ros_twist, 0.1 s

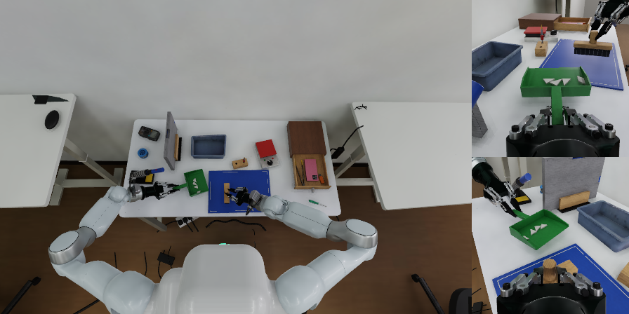R 447 -30 99, 41 71 -58, 87 -50 0, 21. L 486 232 57, 26 -84 -48, -96 -29 0, 18. Camera 77 -47 1375, 40 -2 -91, -3 -100 2

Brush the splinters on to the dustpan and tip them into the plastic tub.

right_twist: {linear: {x: 0.000, y: 0.000, z: 0.000}, angular: {x: 0.00, y: 0.00, z: 0.00}}
right_gripper: {position: 0.000}
left_twist: {linear: {x: 0.029, y: -0.046, z: 0.079}, angular: {x: 0.08, y: 0.06, z: 0.91}}
left_gripper: {position: 0.000}
